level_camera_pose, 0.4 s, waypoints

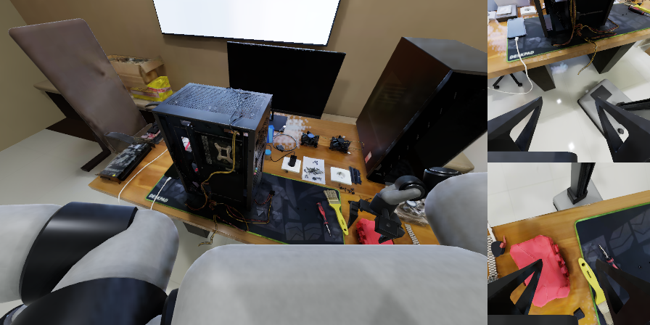R 393 556 226, -21 91 -36, -86 0 52, 89. L -336 546 138, 48 61 63, 79 0 -61, 89. Base. Camera 634, 0 72 70, 100 0 0
R598639307479591464414500552089 L416637285548561563579500439089 B500500500

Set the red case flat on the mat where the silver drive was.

R598639306479591464414500552090 L416637285548561563580500439090 B491483521
